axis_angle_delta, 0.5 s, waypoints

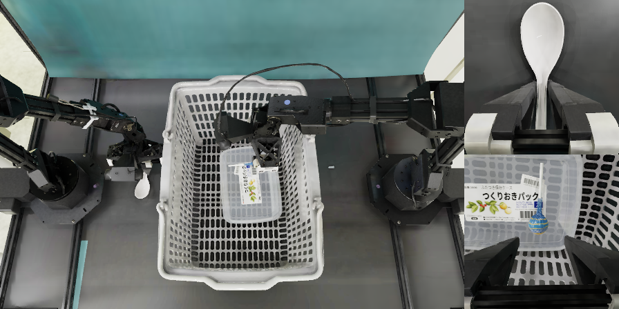R 50 -56 160, -1 12 -99, 99 11 0, 46. L 52 262 14, -24 -4 -97, -1 100 -3, 11. Camera -313 3 992, 40 1 -92, 0 -100 -1

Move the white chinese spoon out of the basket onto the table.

right position: -0.3 -0.1 -1.8; rotation: 0.21 -0.03 -0.98 1.5; gripper: 4.6
left position: -0.4 0.2 -0.1; rotation: 0.82 0.56 0.06 0.8; gripper: 2.8
